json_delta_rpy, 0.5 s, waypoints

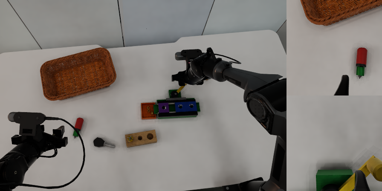R 427 -195 69, 18 -2 -98, -9 -100 1, 41. L 269 285 206, 60 -12 -79, -19 -98 1, 55. Camera 76 34 846, 38 -6 -92, -14 -99 0

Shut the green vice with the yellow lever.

{"right": {"position": {"x": 7.6, "y": 1.5, "z": -15.0}, "rotation": {"roll": 0.1, "pitch": -2.0, "yaw": 0.2}, "grip": 0.40}, "left": {"position": {"x": 0.1, "y": -0.2, "z": 0.2}, "rotation": {"roll": -0.1, "pitch": 0.1, "yaw": 0.1}, "grip": 0.56}}
